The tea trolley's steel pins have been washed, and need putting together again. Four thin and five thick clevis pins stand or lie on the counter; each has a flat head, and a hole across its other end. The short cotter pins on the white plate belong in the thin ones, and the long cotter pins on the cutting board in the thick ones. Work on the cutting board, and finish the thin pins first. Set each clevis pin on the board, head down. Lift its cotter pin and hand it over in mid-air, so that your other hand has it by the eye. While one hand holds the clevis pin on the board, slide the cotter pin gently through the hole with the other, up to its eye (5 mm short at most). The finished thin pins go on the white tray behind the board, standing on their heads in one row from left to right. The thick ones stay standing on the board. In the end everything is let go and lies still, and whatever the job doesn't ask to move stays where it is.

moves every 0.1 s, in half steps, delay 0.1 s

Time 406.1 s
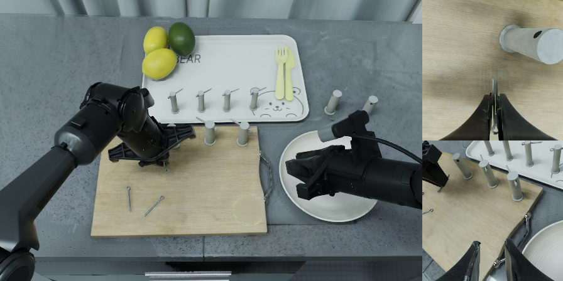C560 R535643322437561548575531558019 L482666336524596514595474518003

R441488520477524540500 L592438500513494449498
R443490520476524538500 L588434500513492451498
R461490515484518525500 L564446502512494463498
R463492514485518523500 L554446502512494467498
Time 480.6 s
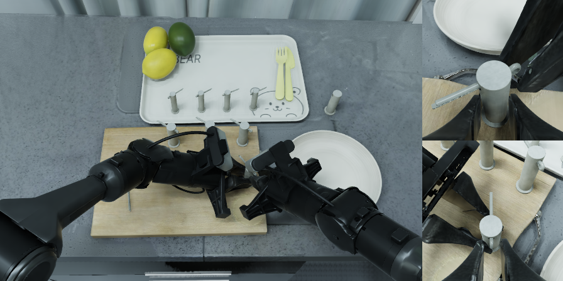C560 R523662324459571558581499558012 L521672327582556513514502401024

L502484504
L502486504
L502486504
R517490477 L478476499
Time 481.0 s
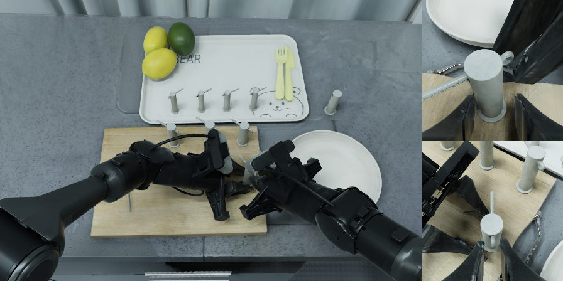C560 R523662324459571558581499558012 L520673327581557512513502401029

R531482456 L454466495
R547482483498504496523 L441460494
R555492518491508489523 L440456496
R553496541489510487514 L450460495
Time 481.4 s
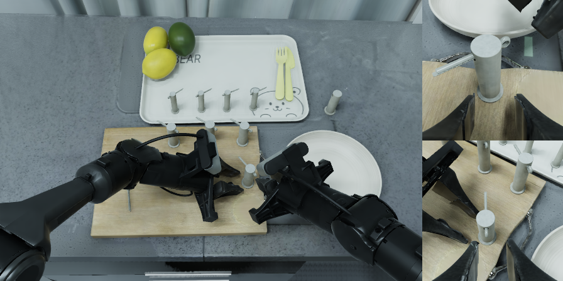C560 R528657323460569561583498556033 L513669325581558511512501401029

R550496553487510489500 L448454497502492498500
R548504561487508491500 L444446498500488500500
R551510567485508491500 L438438500496484502500
R535514546487504493500 L454452501496486500500
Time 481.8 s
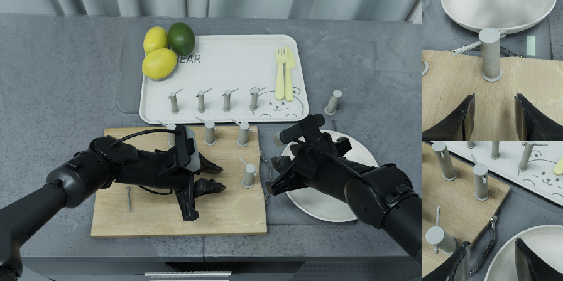C560 R535654332466572561585496552035 L506664324580558513515502401029

R537514544488504495500 L450458501496482502500
R541512547488504495500 L444458504496476504500
R550510557488504497500 L432452504494468506500
R537512540490502499500 L448462507496474504500
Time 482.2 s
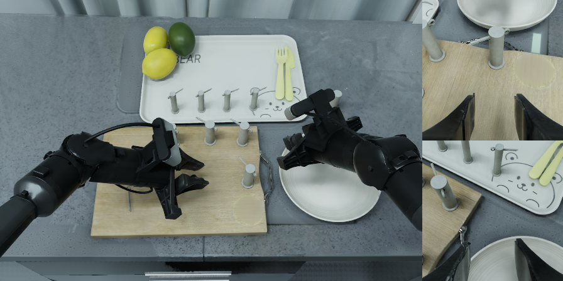C560 R542654342471575560587495549035 L497657323577561518523500403029

R541512537490500499500 L448468507498472502500
R545512541490500501500 L443472510498470502500
R553510549490500501500 L435468512498464502500
R538510532490500503500 L451476513500470502500
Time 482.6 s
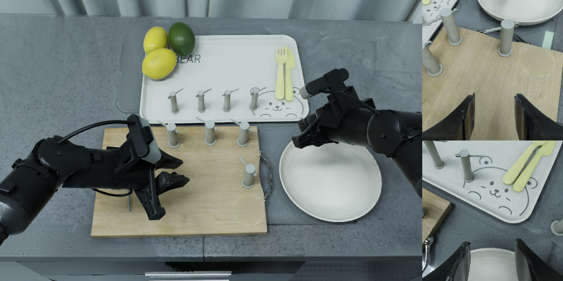C560 R550655351473576559588494548035 L489651322572564526535499406029

R538510530490500503500 L445476514500468502500
R544510533492498505500 L435476514502464502500
R542508529492498505500 L437478516502464502500
R540508525494498504500 L439482516502464502500
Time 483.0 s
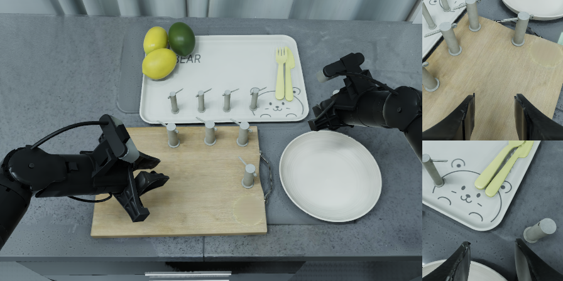C560 R559656360474577558588494547035 L480647320566566535547499412029

R533508520494498506500 L441486518504466500500
R523506513494498506500 L451490521504470500500
R518504507494496506500 L457492523506474500500
R512502503494496506500 L461494523504476500500
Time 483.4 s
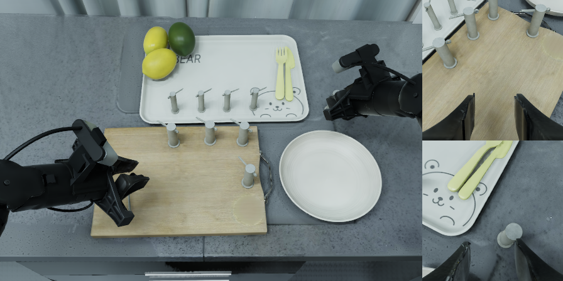C560 R566657365474577558588494547035 L473645319561567542558500418029

R510502501495496508500 L461496523506478498500
R506502500495496508500 L466498524506480498500
R504502496495496508500 L470500526506484498500
R500500494495496508500 L474500526506484498500
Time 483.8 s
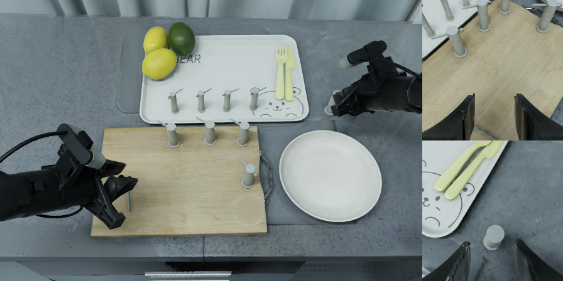C560 R571658368474577558588494547035 L467645318557568547563500423029

R495498492495498508500 L480498525506486498500
R493498492495498508500 L480500527508488497500
R495500492495498508500 L478502528508488497500
R493500490495496508500 L482502527508490497500
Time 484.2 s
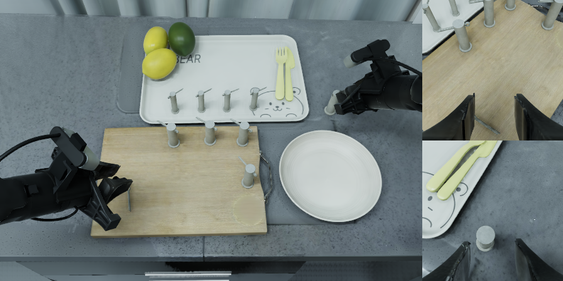C560 R572659369474577559588494547035 L466646317556568548565500424029

R489498487495496508500 L488498527506490498500
R485494485495496508500 L490496529506492498500
R485494485495496508500 L490494529506490498500
R485494485495496508500 L490494529506492498500
